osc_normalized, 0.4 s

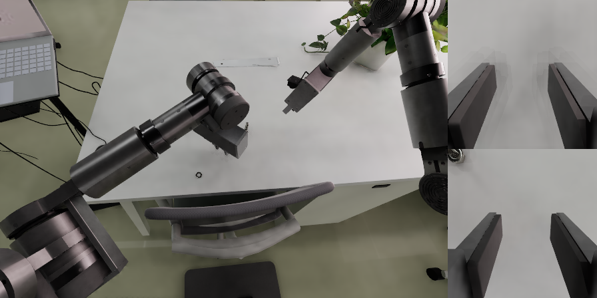R 607 -159 126, 20 18 -96, 68 -73 0, 28. L 528 45 38, 14 -16 -98, -66 -75 2, 28. Camera 207 97 560, 52 -9 -85, -10 -99 5

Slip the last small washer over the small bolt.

[0.000, 0.000, 0.000, 0.000, 0.000, 0.000, 0.30, -0.320, 0.413, -0.049, 0.142, 0.139, 0.154, 0.30]
